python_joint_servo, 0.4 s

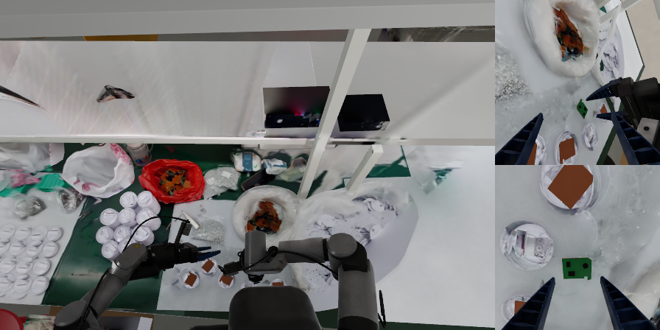R joints -73 -30 86 -96 115 -72 74, 293 -13 48, 1 3 -100, 97 24 1, 55. L joints -26 63 -51 -84 -31 -44 -40, 350 141 114, 23 -86 -45, -37 -50 78, 80. Camera 72 7 1299, 47 0 -88, -3 -100 -1
right.servo_j([-1.269, -0.521, 1.503, -1.671, 2.013, -1.255, 1.288])
right.gripper.move(0.055)
left.servo_j([-0.461, 1.097, -0.895, -1.460, -0.537, -0.768, -0.694])
left.gripper.move(0.080)

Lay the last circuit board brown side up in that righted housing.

right.servo_j([-1.307, -0.483, 1.565, -1.629, 1.989, -1.227, 1.303])
right.gripper.move(0.054)
left.servo_j([-0.423, 1.073, -0.862, -1.418, -0.484, -0.796, -0.682])
